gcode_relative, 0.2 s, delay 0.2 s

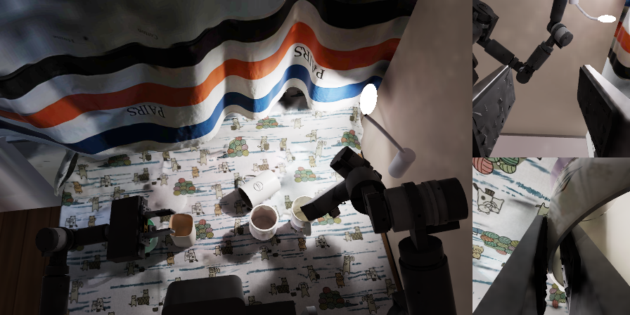R 408 -295 115, 26 23 -94, -50 86 7, 7. L 344 105 258, -6 -94 33, 100 -6 3, 41. Camera -46 -44 1233, 49 -3 -87, -11 -99 -2

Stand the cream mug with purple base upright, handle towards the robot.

T1 G91 G1 X-0.5 Y-0.7 Z-7.6 A-1.0 B0.0 C0.3 S0.0
T2 G91 G1 X0.0 Y0.0 Z0.0 A0.0 B0.0 C0.0 S40.4
